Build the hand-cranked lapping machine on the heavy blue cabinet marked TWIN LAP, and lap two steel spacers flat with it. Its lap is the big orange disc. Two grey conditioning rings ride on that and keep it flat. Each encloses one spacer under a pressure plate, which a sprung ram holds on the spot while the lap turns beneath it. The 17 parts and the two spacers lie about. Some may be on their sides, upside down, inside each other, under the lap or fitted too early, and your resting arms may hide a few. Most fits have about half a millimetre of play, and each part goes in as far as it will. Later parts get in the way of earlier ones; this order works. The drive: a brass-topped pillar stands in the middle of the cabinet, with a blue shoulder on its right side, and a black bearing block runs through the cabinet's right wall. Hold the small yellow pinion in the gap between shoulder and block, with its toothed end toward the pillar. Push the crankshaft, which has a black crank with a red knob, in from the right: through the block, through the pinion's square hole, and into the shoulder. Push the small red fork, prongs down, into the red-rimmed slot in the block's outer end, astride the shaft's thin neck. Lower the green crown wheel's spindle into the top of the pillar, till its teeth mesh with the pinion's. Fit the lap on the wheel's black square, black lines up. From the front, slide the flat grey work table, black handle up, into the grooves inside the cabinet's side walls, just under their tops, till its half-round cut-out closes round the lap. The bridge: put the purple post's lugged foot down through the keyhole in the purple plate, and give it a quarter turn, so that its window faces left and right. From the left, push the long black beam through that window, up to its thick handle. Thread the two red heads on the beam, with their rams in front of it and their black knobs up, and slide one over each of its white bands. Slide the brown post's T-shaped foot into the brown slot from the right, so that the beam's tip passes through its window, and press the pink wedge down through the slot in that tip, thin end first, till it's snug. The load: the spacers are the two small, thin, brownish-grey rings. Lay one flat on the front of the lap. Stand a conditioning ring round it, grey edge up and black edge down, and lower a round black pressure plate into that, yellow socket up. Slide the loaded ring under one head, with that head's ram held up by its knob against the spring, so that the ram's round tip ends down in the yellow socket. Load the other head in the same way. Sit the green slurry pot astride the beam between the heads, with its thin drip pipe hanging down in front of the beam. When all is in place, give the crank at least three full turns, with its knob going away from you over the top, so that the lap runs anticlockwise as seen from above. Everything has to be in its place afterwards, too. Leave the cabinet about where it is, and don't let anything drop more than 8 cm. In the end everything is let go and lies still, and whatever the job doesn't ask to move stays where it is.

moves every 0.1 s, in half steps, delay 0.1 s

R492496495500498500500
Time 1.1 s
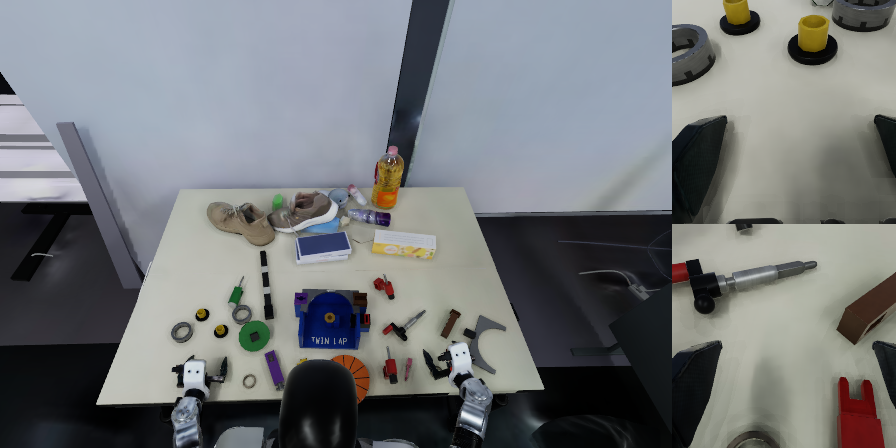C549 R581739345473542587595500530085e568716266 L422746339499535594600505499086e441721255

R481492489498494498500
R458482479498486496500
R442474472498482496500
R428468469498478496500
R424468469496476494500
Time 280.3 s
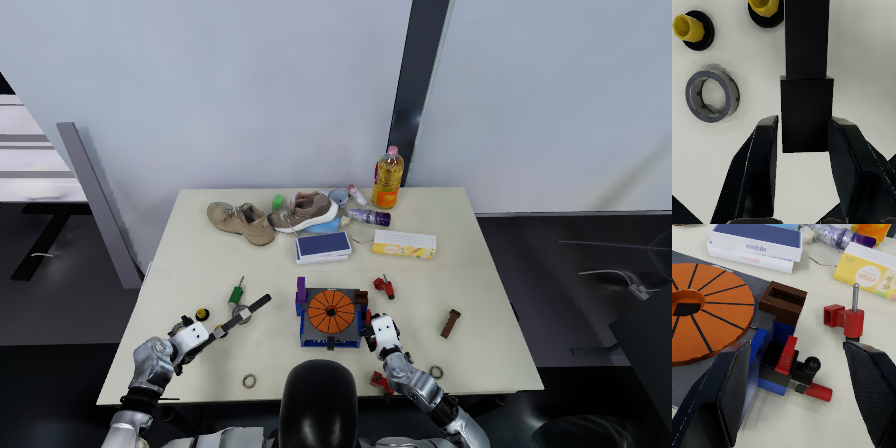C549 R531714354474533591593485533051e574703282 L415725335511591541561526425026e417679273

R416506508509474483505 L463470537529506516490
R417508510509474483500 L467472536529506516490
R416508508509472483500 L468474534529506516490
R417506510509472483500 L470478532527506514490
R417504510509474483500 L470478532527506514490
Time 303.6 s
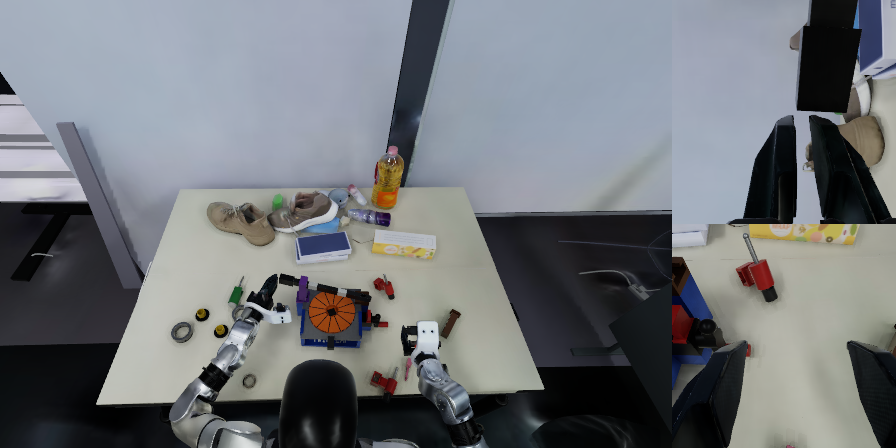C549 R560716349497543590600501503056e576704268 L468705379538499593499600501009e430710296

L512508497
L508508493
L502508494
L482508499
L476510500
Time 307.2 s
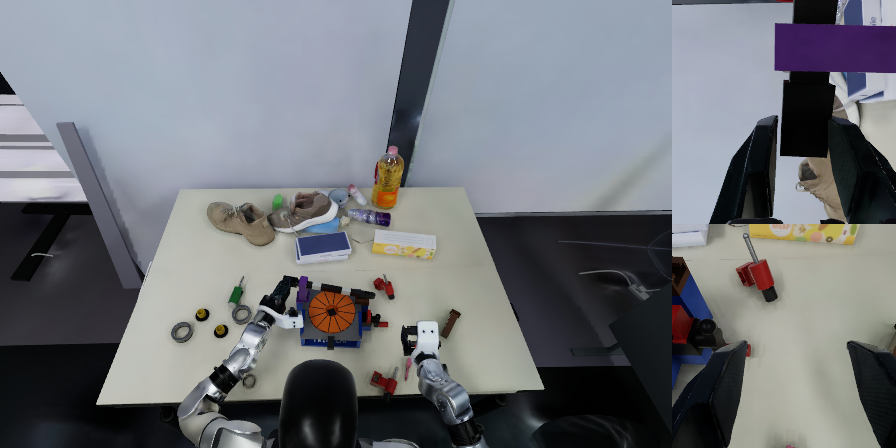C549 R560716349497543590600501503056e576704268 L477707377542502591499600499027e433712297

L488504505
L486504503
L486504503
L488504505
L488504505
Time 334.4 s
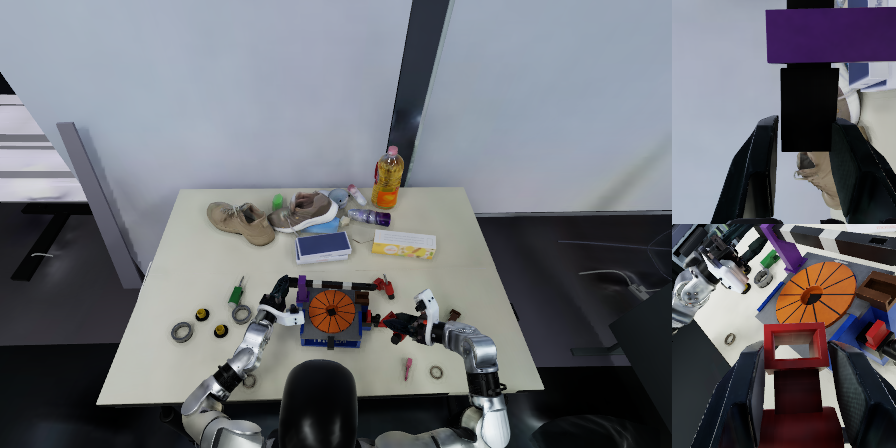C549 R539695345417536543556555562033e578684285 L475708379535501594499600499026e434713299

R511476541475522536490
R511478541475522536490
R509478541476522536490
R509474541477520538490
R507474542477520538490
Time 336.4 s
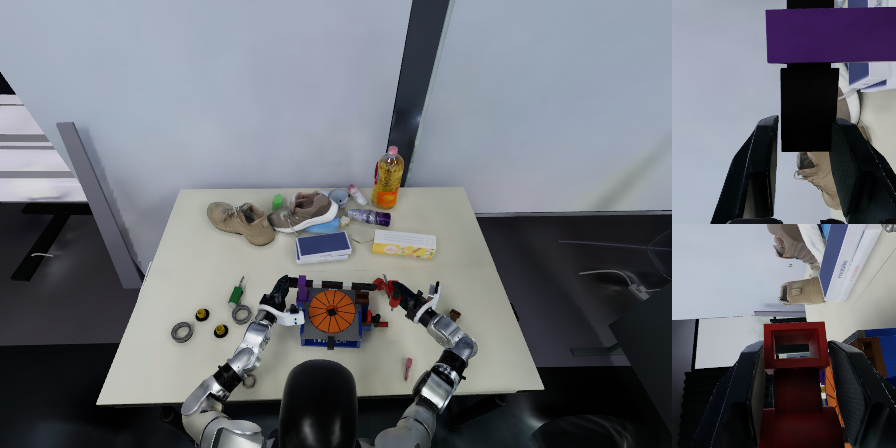C549 R546706374435505576501600494033e562701304 L475708379535501594499600499026e434713299

R483504509502500504490
R485502509502500502490
R486500507502500502490
R480504503
R478498504
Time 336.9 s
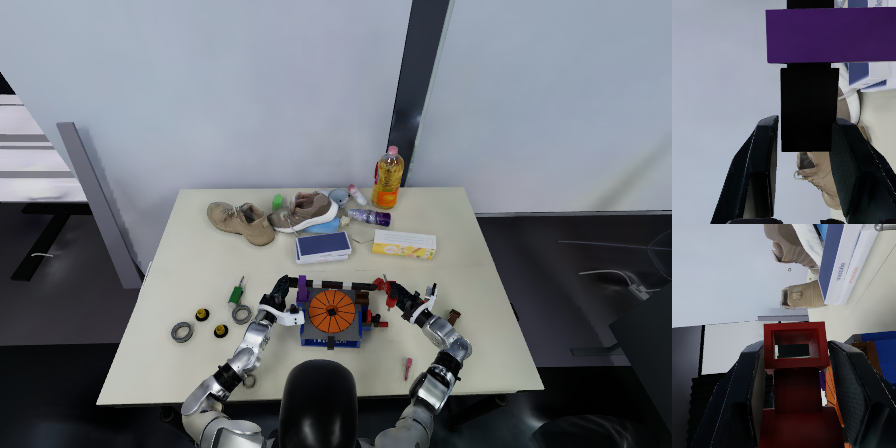C549 R544710375437505578498600492033e561703304 L475708379535501594499600499026e434713299

R482486503
R488484503
R490486503
R490488503
R490488501
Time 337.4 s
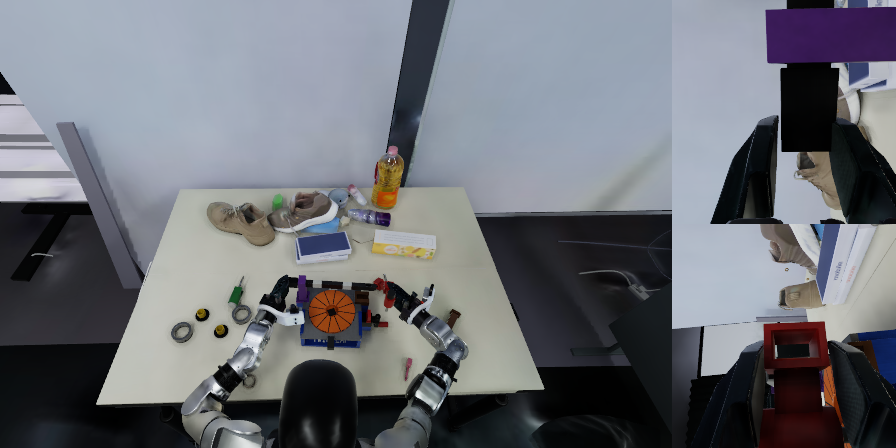C549 R543710376438504578497600493033e559705304 L475708379535501594499600499026e434713299

R488490501
R486490501
R488486503504496500490
R488488501
R488488501
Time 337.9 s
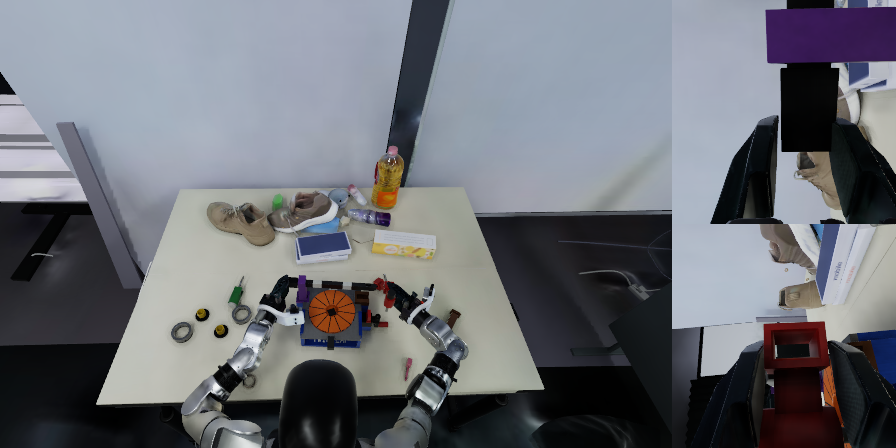C549 R543710376438505578498600492033e559705304 L475708379535501594499600499026e434713299

R488486503504496500490
R488486503504494500490
R488488501504494498490
R488490501502494496490
R484490501504494498490
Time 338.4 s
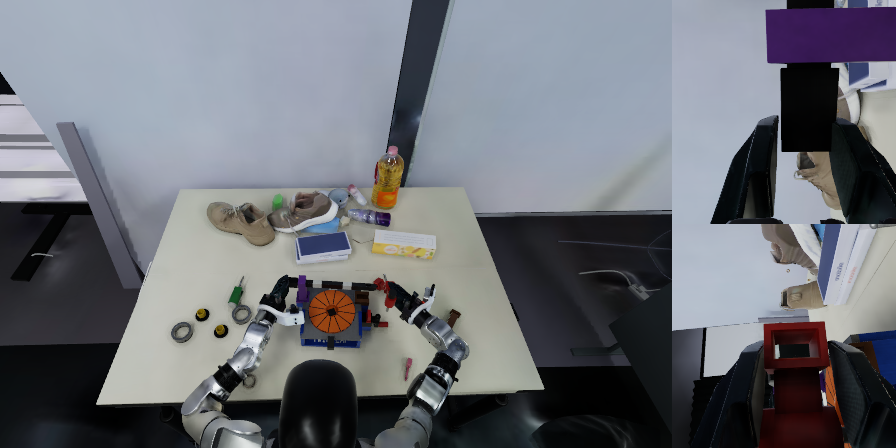C549 R544710376438504578497600492033e560704304 L475708379535501594499600499026e434713299

R486488501504496498490
R486486503504496498490
R488484503506496498490
R490486503504496498490
R490488501504496498490
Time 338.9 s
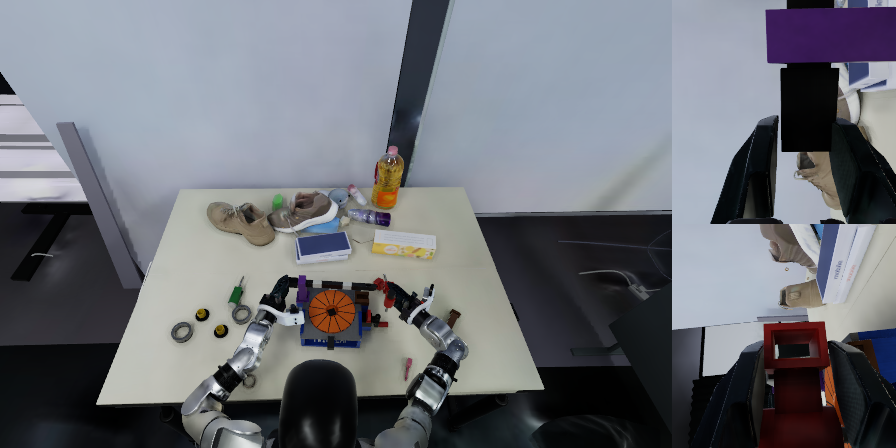C549 R543710376437504578497600492033e559705304 L475708379535501594499600499026e434713299

R488490501504496496490
R488488503504496498490
R488486503504496498490
R488488501504496500490
R488486501504496498490
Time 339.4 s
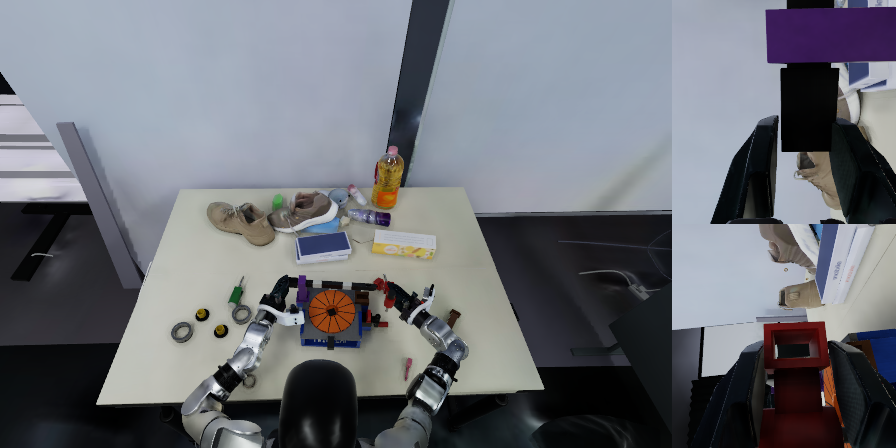C549 R543710376438505578497600491033e560705304 L475708379535501594499600499026e434713299

R488484503506496500490
R488486503506496500490
R488490501504494498490
R488492501502496496490
R488490501502496496490
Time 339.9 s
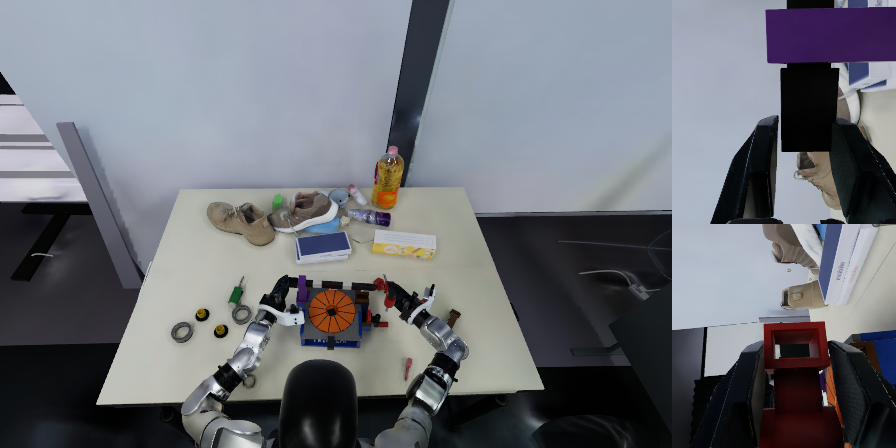C549 R543710376438504578497600492033e560705304 L475708379535501594499600499026e434713299

R486484503506496498490
R490484503506496500490
R488486503504496498490
R488492501502494496490
R486488501504494498490
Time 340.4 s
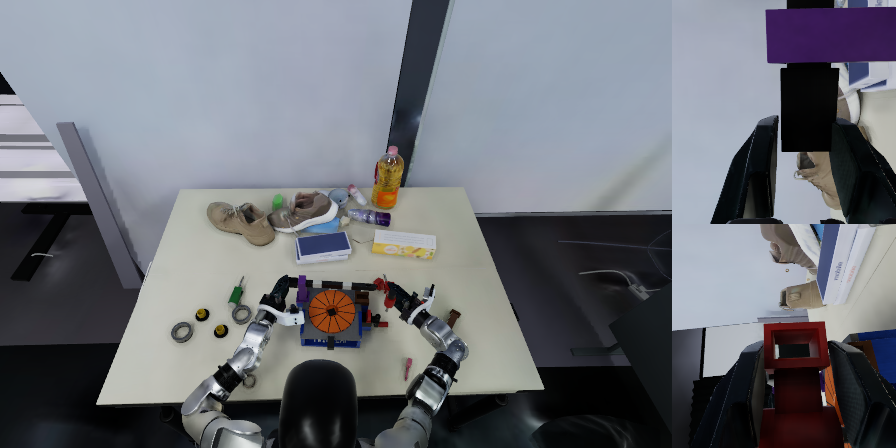C549 R543710376438505578497600492033e559705304 L475708379535501594499600499026e434713299

R488486501506496498490
R484488503504494498490
R486486503504496498490
R490488503
R486490501504496498490
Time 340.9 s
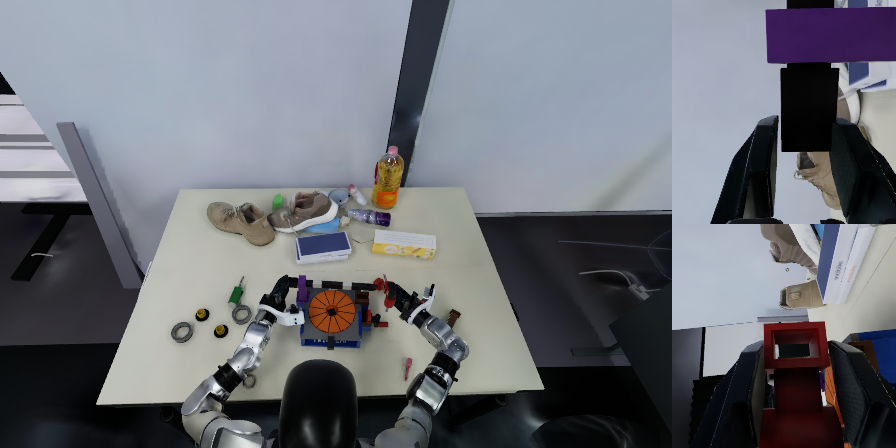C549 R543710376437505578497600492033e560704304 L475708379535501594499600499026e434713299

R490486501506496498490
R490486501506496498490
R488488501504496498490
R488488501504496498490
R488488501504496498490
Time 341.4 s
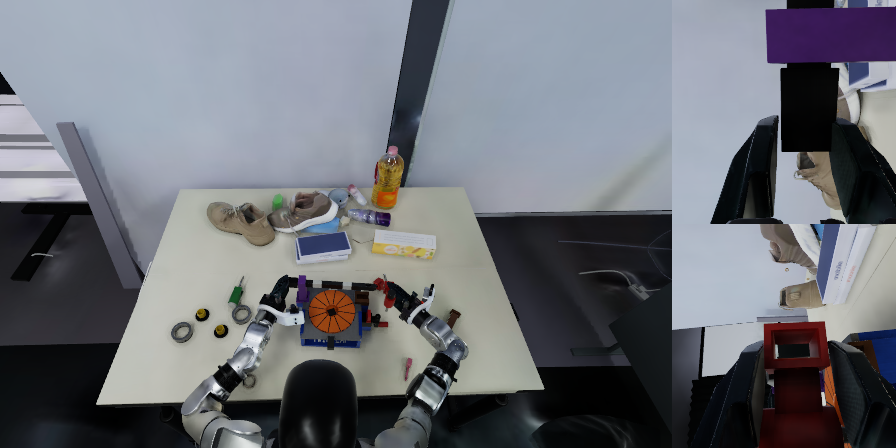C549 R543710376438505578497600492033e559705304 L475708379535501594499600499026e434713299

R488486503504496500490
R488488503504496500490
R488488501504496500490
R488488501504496498490
R488488501504494498490
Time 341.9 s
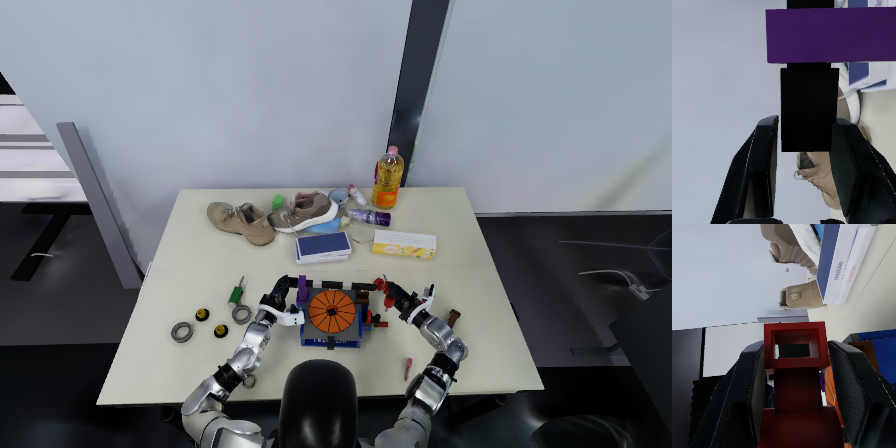C549 R543710376438505578497600492033e559705304 L475708379535501594499600499026e434713299

R490486503506496498490
R488490501504496498490
R484490501504494498490
R488486503504496498490
R490488501504496498490
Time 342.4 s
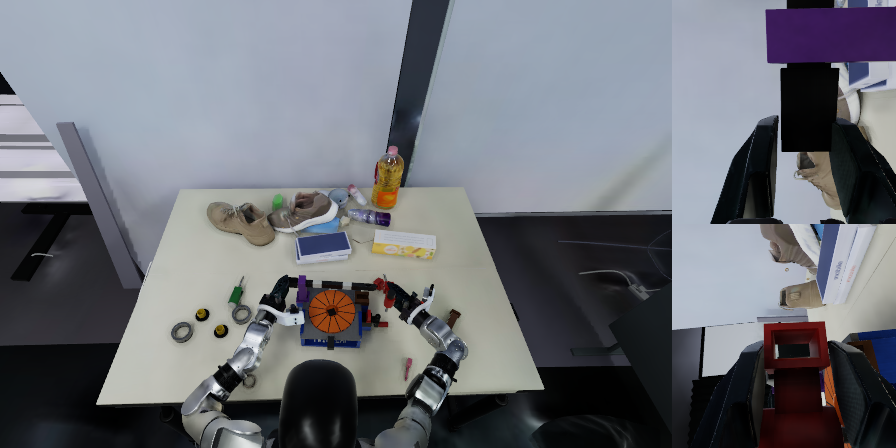C549 R543710376438504578497600492033e559705304 L475708379535501594499600499026e434713299

R486490501504494496490
R488486503504494498490
R486490501504494498490
R486490501504496498490
R486488501504496498490
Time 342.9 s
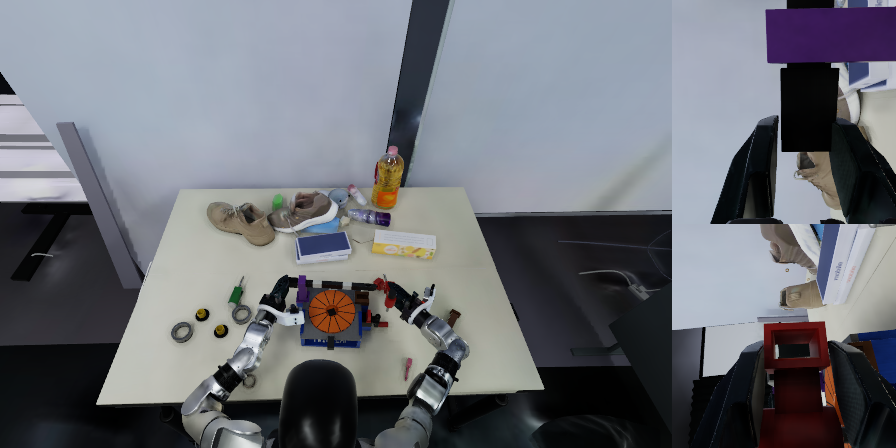C549 R543710376437504578497600492033e560704304 L475708379535501594499600499026e434713299

R488486501504496498490
R490486503504496500490
R488486503506496500490
R488488503504496498490
R486488503504496496490
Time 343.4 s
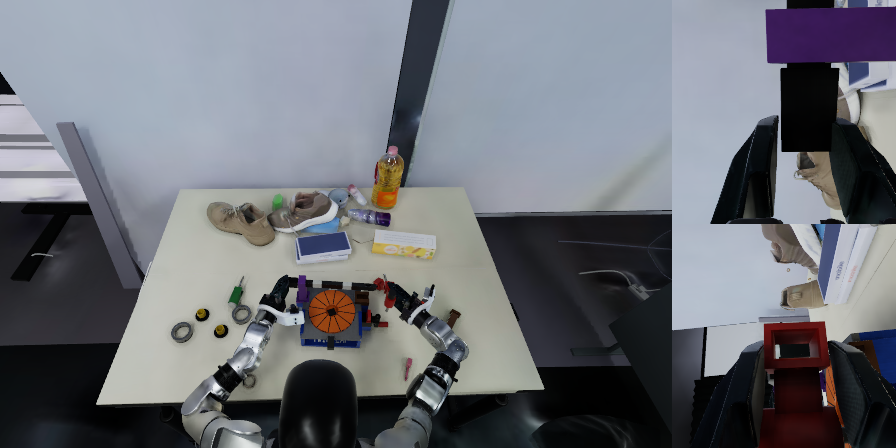C549 R543710376438504578496600492033e560705304 L475708379535501594499600499026e434713299

R486488501504494496490
R486484501506496498490
R488486501504496500490
R486486503504496500490
R490486503504496498490
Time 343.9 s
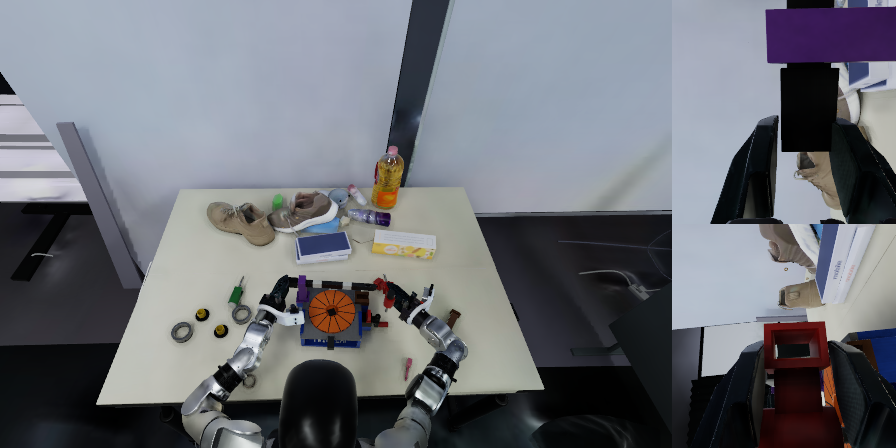C549 R543710376437505578497600492033e559705304 L475708379535501594499600499026e434713299

R490486503504496498490
R490484503506496498490
R488486503506494498490
R488486503504494498490
R486492501502494496490
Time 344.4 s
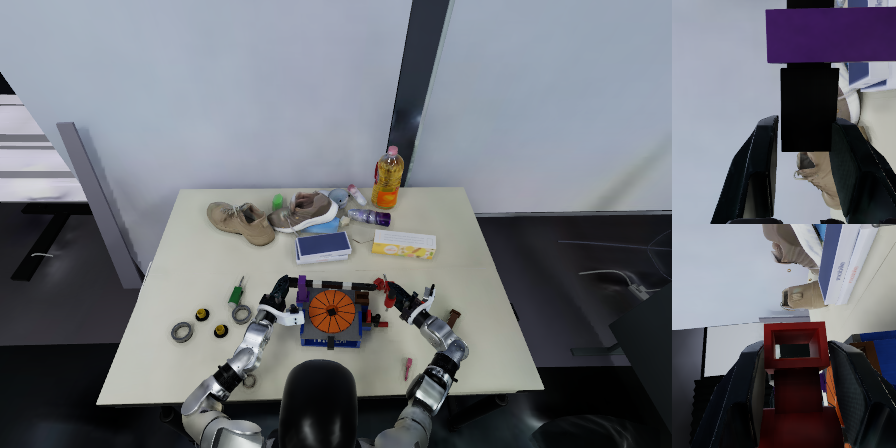C549 R543710376438503578496600493033e560705304 L475708379535501594499600499026e434713299

R484490501504494498490
R486486501504496498490
R486488501504496498490
R488486501506496498490
R490486501506496498490
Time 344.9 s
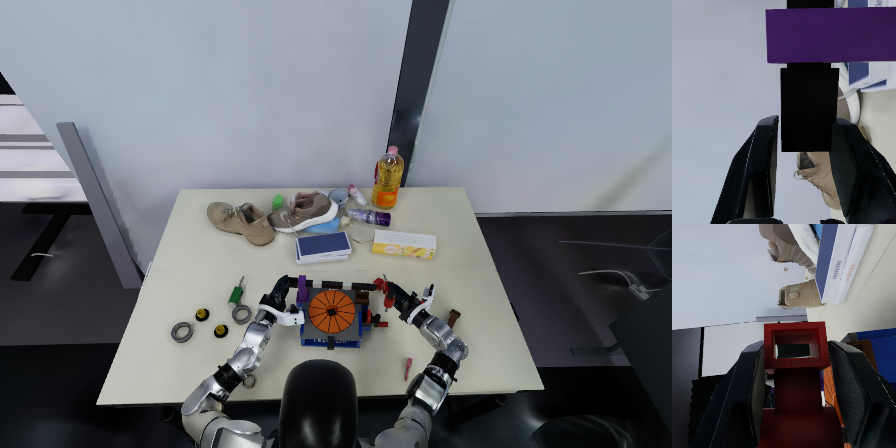C549 R543710376437505578497600492033e559705304 L475708379535501594499600499026e434713299

R490488501504496498490
R490492501
R490490501
R490488501504496498490
R488488501504496498490
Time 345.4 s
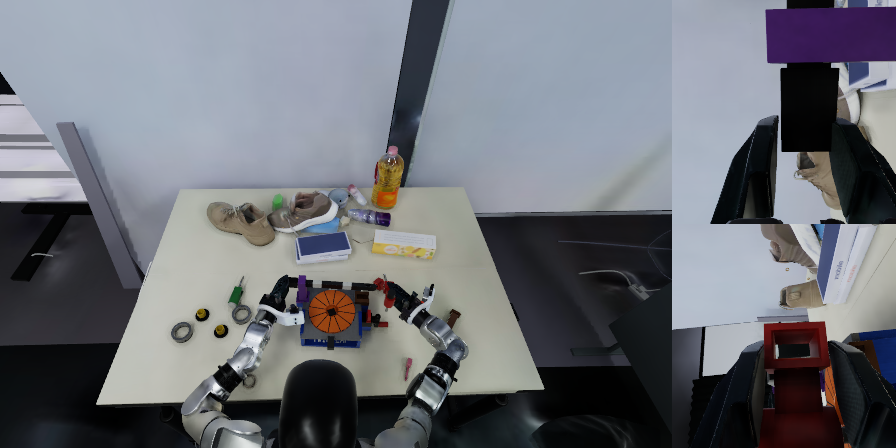C549 R543710376437504578497600492033e559705304 L475708379535501594499600499026e434713299

R490488501504496498490
R488484499506496498490 L502500500
R484482497508496497490 L504500498
R482476495510496497490 L506500498
R479474493510496497490 L506502500
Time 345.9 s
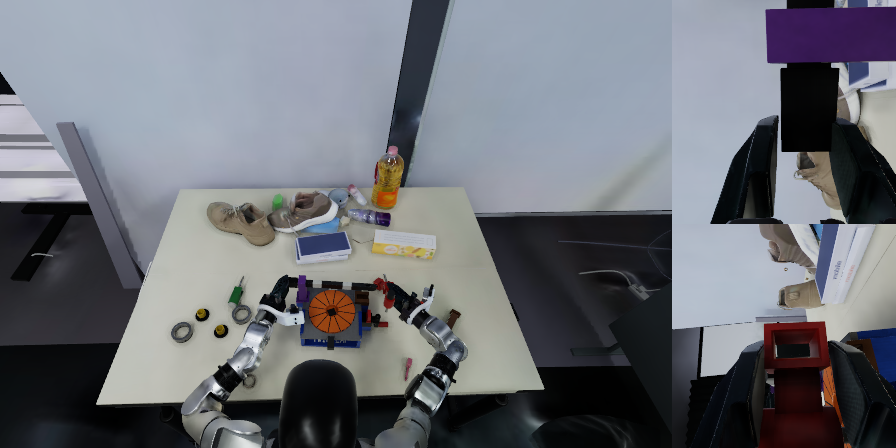C549 R543710375438505578498600492033e558706304 L475708379535501594499600499026e434713299

R481472493512496497490 L506500500
R477474494512496497490 L508500497
R478474496510496495490e471508512 L508500497
R478478498508496497490e473504514 L508500497
R484484499506496496490 L508500497
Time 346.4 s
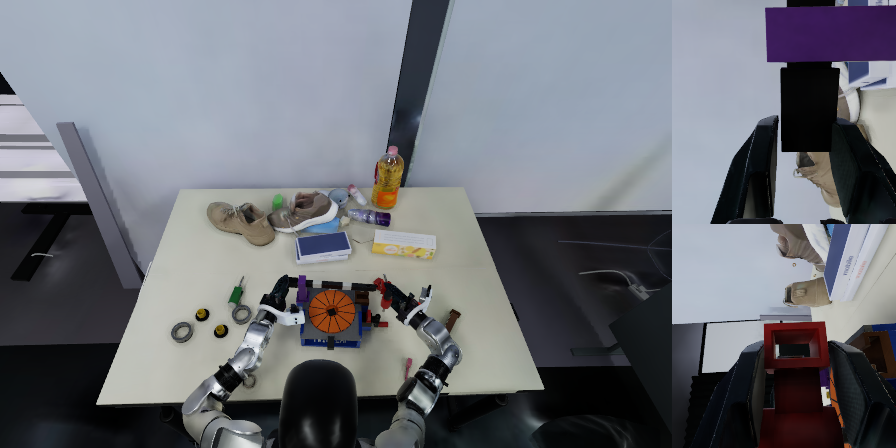C549 R540707374438501578498600497033e555710303 L475708379534501594499600499026e435713299

R486490499504496494490 L508500497
R480490501504494496490 L508500497
R480486501506494496490 L508500497
R484484501506494496490 L508502497
R484486501506494496490 L508500497
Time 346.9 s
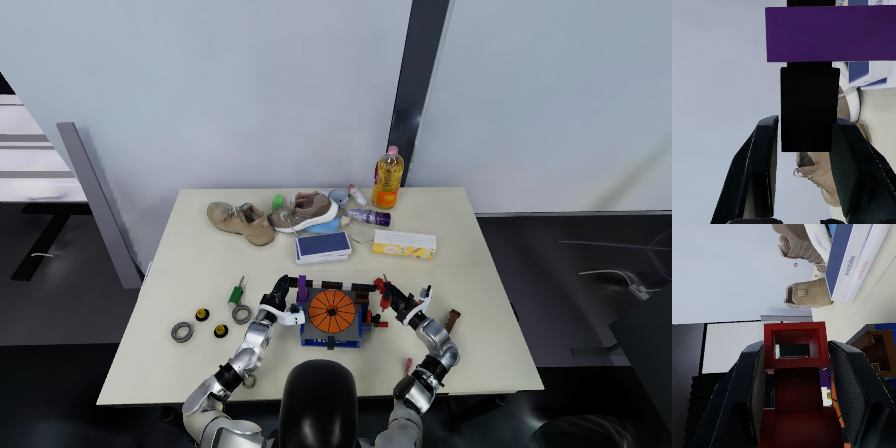C549 R540707374438501579498600497033e553710304 L475708379534501594499600499026e435713299

R484488501504494496490 L506500498
R484488501504494496490 L506500498
R484488501504494496490 L506500498
R484486501504494498490 L506500498
R484486501506494498490 L506500498
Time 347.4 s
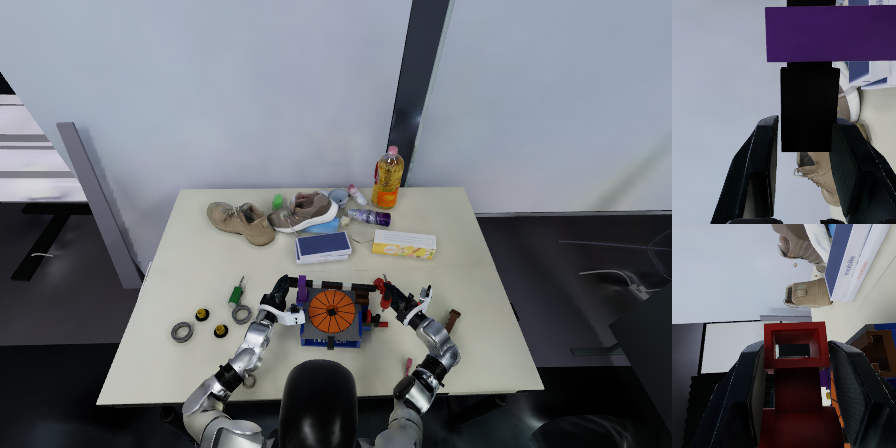C549 R540707374438502579499600497033e553710304 L475708379534501594499600499026e435713299

R484486501506494498490 L506502498
R484486501506494496490 L506500498
R484490501504494496490 L506500498
R484488501504494496490 L506502498
R484488501504494496490 L506500498
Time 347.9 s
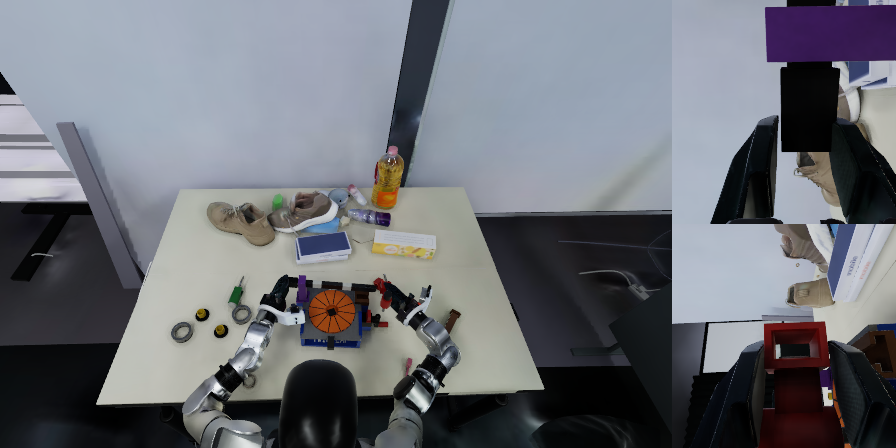C549 R540707374438501579498600497033e553710304 L475708379534501594499600499026e435713299

R480490499504496494490 L506500498
R478490498504496494490 L506500498
R480484497506498496490 L506502498
R480488497504498496490 L506502498
R480488497504496496490 L506500498
R484486499506496496490 L506502498
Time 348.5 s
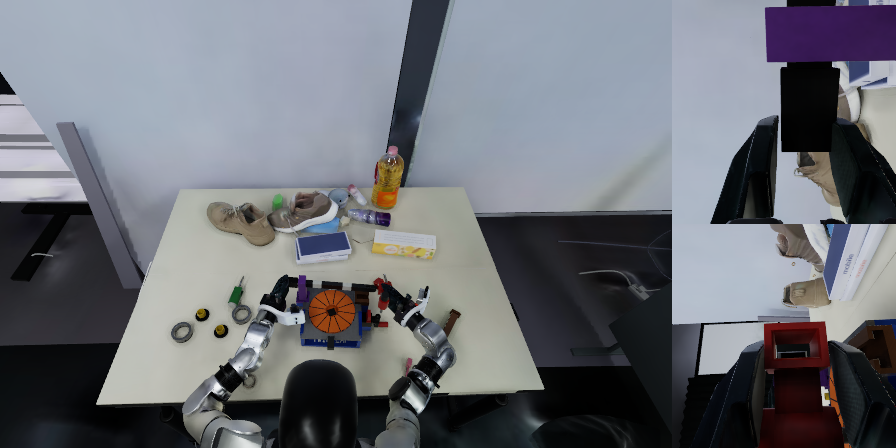C549 R539707373439503579500600497033e551712304 L475708379534501594499600499026e435713299

R486486501506496498490 L504500498
R484488501504494498490 L504500498
R484490501504494498490 L506502498
R482490501504494496490 L504502498
R482488501504494496490 L506502498
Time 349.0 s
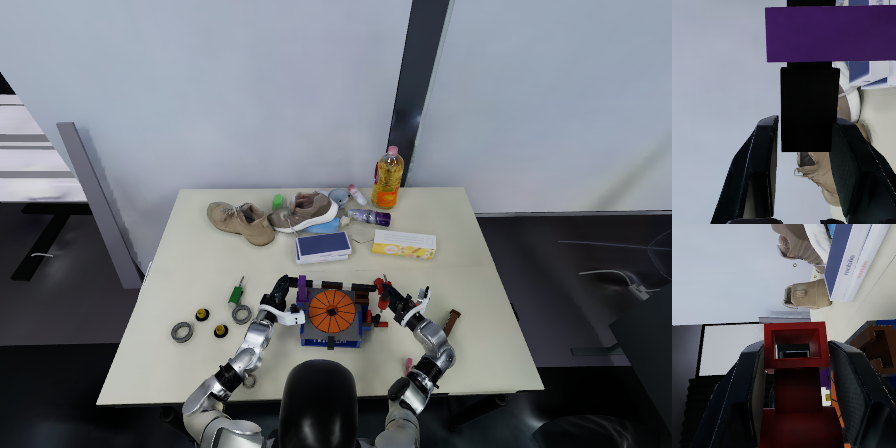C549 R539707373439502579499600497033e550712304 L475708379534501594499600499026e435713299

R484490501504494496490 L506500498
R484490501504494496490 L504500498
R482488501504494496490 L504502498
R482490501504494496490 L504502498
R482490499504494496490 L506500498
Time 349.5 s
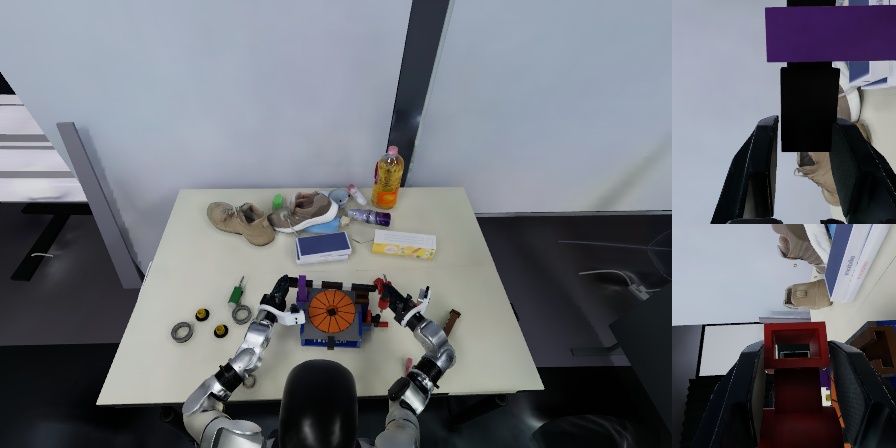C549 R539707373439502579499600497033e550712304 L475708379534501594499600499026e435713299

R482488501506494496490 L506502498
R482488501506494496490 L506502498
R482488501504494496490 L506500498
R484490499504494496490 L504500498
R484490499504494496490 L504502498
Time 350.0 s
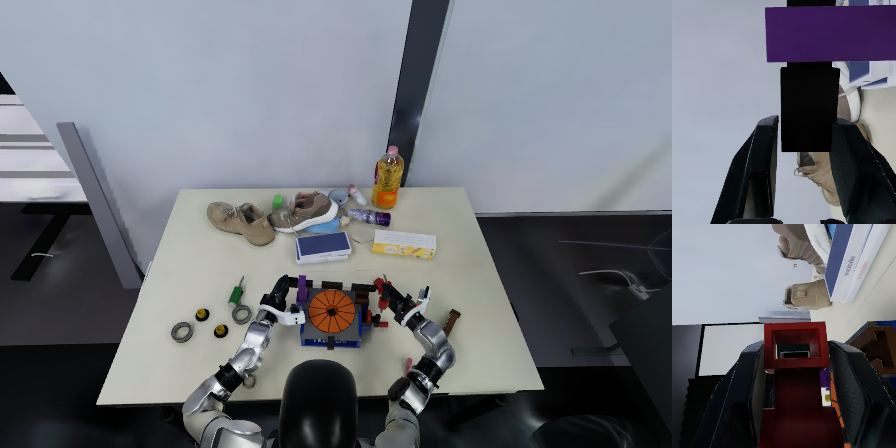C549 R539707373439502579500600497033e550712304 L475708379534501594499600499026e435713299

R482486501506494498490 L506502498
R482486501504494498490 L506500498
R482488501504494498490 L506500498
R482488501504494498490 L504502498
R482486501506494498490 L504502498
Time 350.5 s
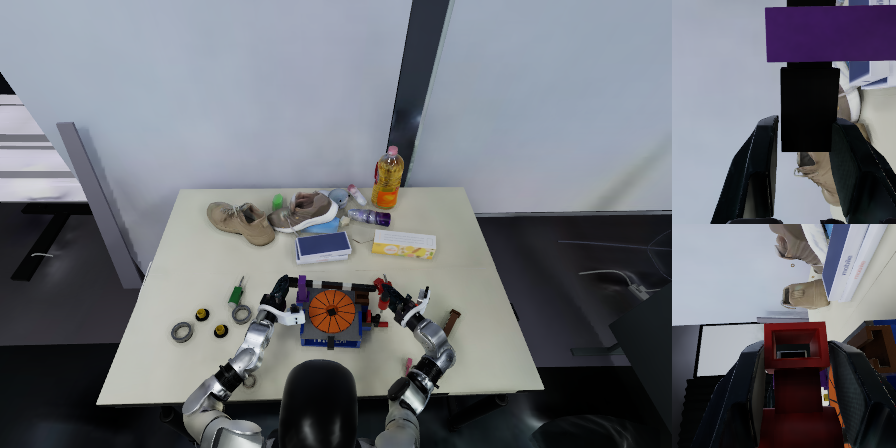C549 R539707373439503579500600496033e550712304 L475708379534501594499600499026e435713299

R482486501506494498490 L504500498
R482488501504494498490 L504500498
R482490501504494496490 L506502498
R484490501504494496490 L506502498
R482490501504494496490 L504500498
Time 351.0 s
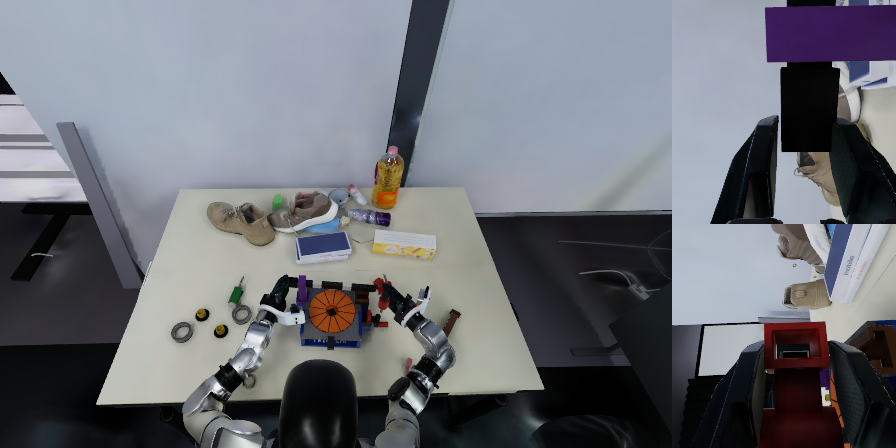C549 R539707373439502579500600497033e550712304 L475708379534501594499600499026e435713299

R482490501504494496490 L504502498
R482490501504494496490 L506502498
R482490501504494496490 L506500498
R482492499504494498490 L504502498
R480492499506494498490 L504502498
R480492499506494498490 L506500498
R478492500504494496490 L506500498
R476492500504494496490 L504502498
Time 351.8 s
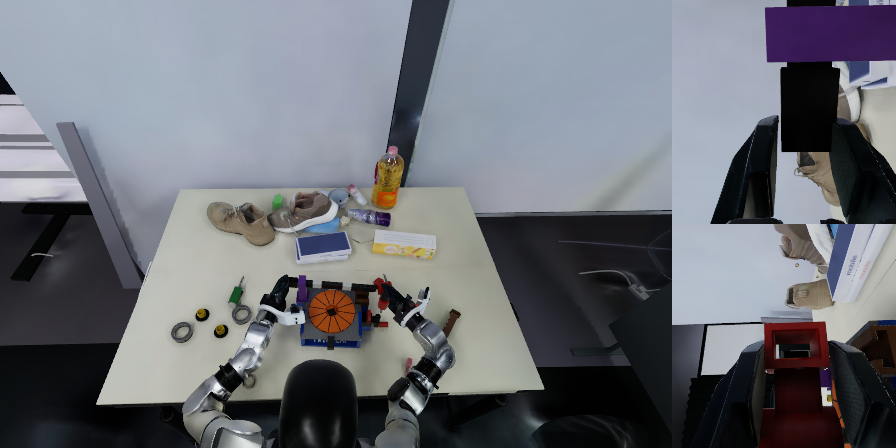C549 R539707373439501580499600498033e550713304 L475708379534501594499600499026e435713299

R472492500504494496490 L504502498
R472490502504494498490 L506500498
R470490502504494498490 L506500498
R470488502504494498490 L504502498
R468486502506494496490e475498512 L506502498
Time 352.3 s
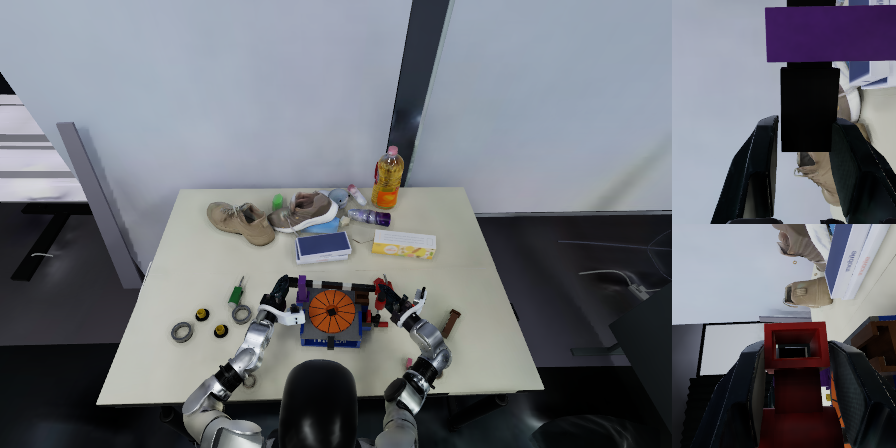C549 R536708373439501579499600497033e548714304 L475708379534501594499600499026e435713299

R470484500506496496490e473498512 L506500498
R466486500504494496490 L504502498
R470488500504494496490 L504502498
R468486500506494496490 L506500498
R468486500506494496490 L506502498
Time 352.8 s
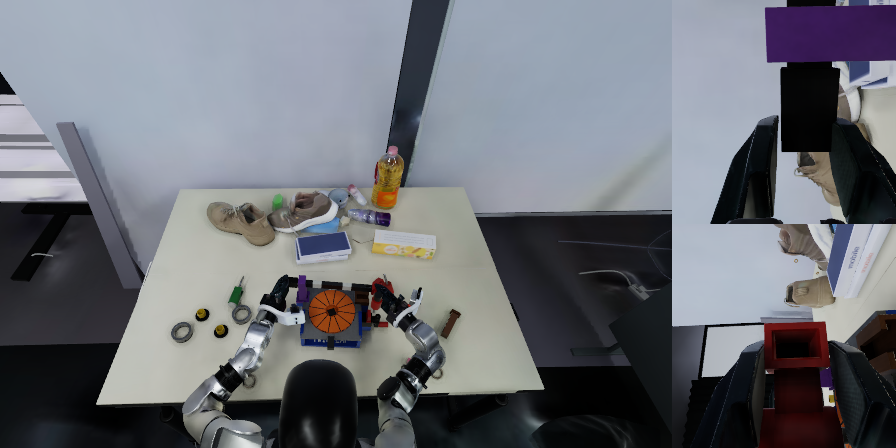C549 R534708373440501580498600497033e544714305 L475708379534501594499600499026e435713299

R472486500506494494490 L504502498
R476488502506494494490 L506500498
R478488502506492496490 L506500498
R478488502504492496490 L504502498
R478488500504492496490 L506502498
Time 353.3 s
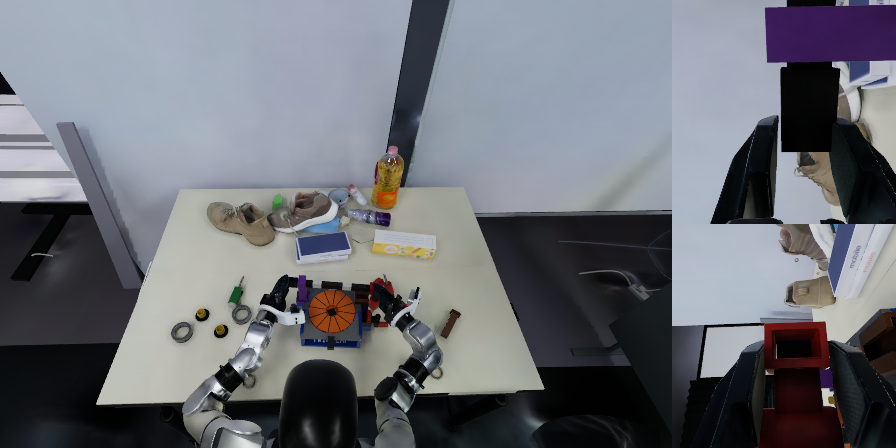C549 R533708373440501580498600498033e542715305 L475708379534501594499600499026e435713299

R478488500504494496490 L506500498
R478486500506494496490 L506500498
R478486500506492496490 L506502498
R480486499506492496490 L506502498
R480488499504492496490 L506502498
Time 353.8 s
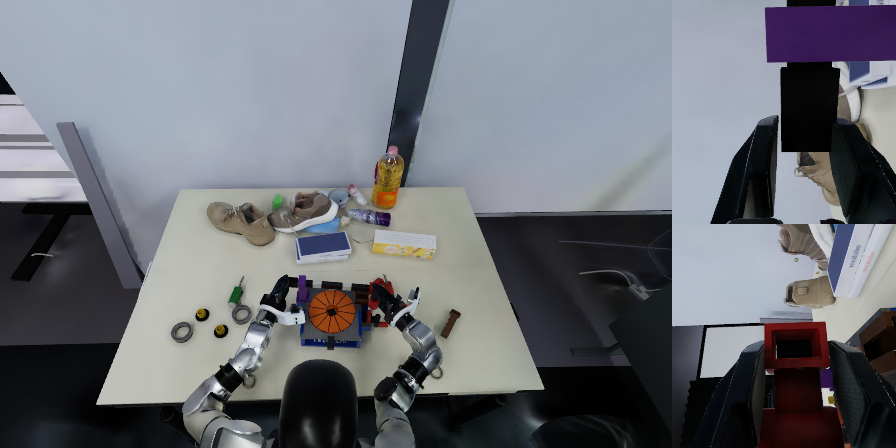C549 R533708373440501580499600498033e542715305 L475708379534501594499600499026e435713299

R478488502504492496490 L506502498
R478488500504492496490 L506500498
R478486502506492496490 L504500498
R478486502506494496490 L504500498
R478488500508492495490 L504500498
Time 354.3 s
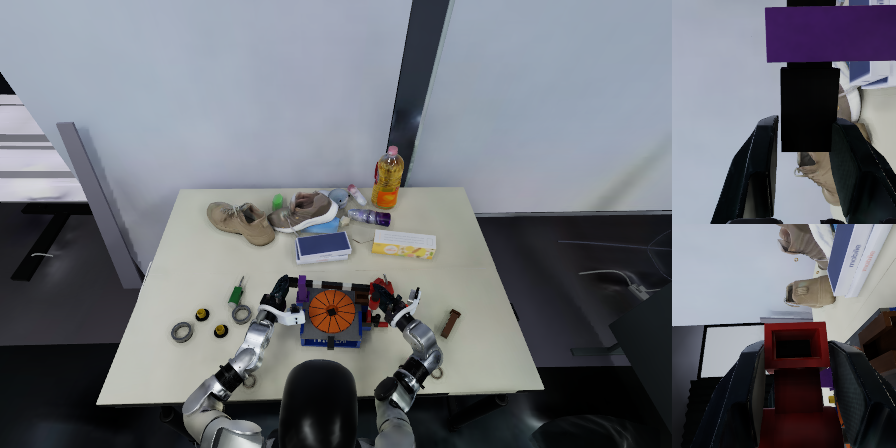C549 R533708373440501580498600497033e543715305 L475708379534501594499600499026e435713299

R476488500510492493490 L504502498
R478488500510490493490 L504500498
R476488500510490493490 L504502498
R476488500510490493490 L504502498
R476488500508492493490 L504500498
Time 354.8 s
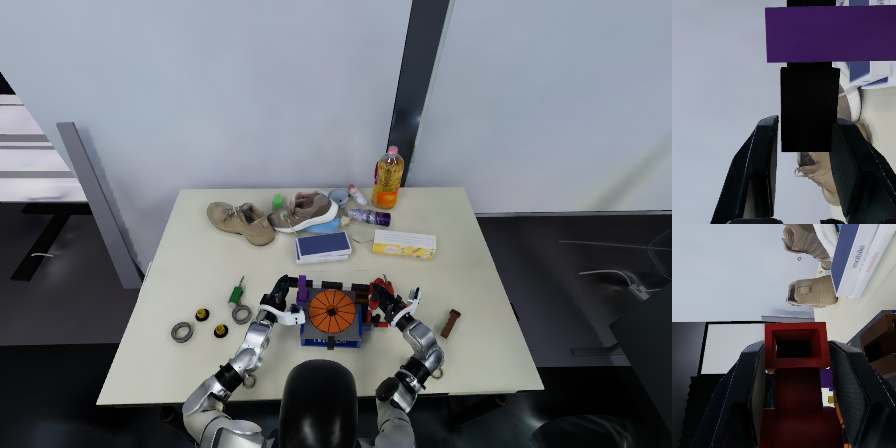C549 R533707373440499580499600500033e543715305 L475708379534501594499600499026e435713299

R476488500506492494490 L504500498
R476488500506492494490 L504500498
R476488500506492496490 L504502498
R476488500506492496490 L504502498
R476488500504492494490 L504500498
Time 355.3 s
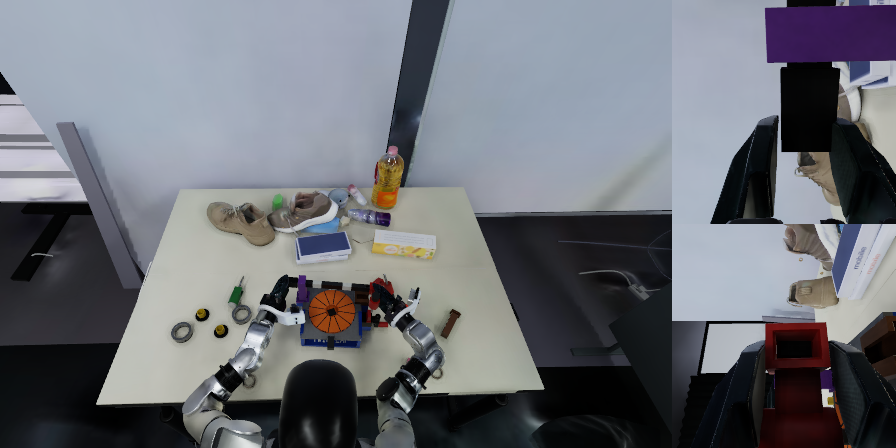C549 R533707373440498580499600501033e544715304 L475708379534501594499600499026e435713299

R474488500504490494490 L504502498
R476488500504492496490 L504502498
R476488500506492496490 L504502498
R476486500506492496490 L504502498
R476488500506492496490 L504502498
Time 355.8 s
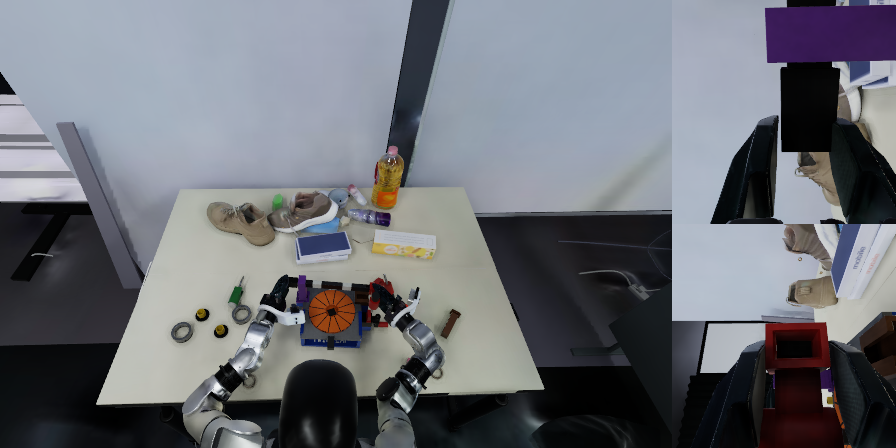C549 R533708373440499580499600501033e544715304 L475708379534501594499600499026e435713299

R476488500506492496490 L504502498
R476488500506492496490
R476488500504492496490
R476488498504492496490
R476488498502492496490
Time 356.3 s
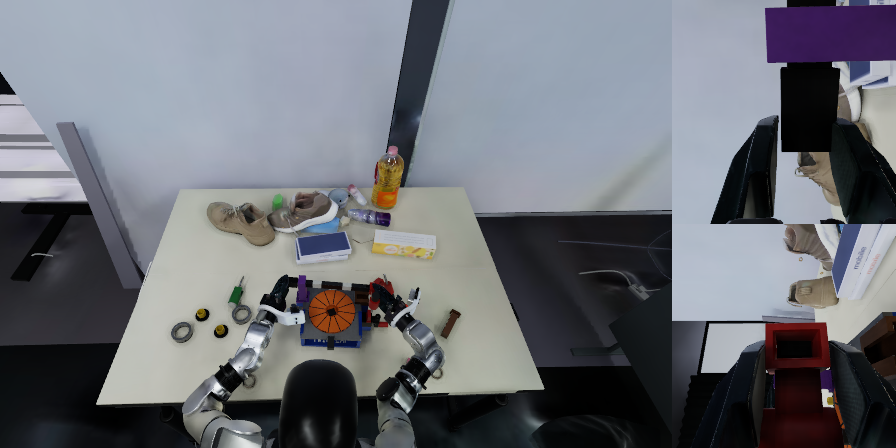C549 R533708373440498580499600501033e544715304 L475708379534501594499600499026e435713299

R476488500502492496490
R476488500498492496490
R476486500494492496490
R476488500494492496490
R478488500498492496490
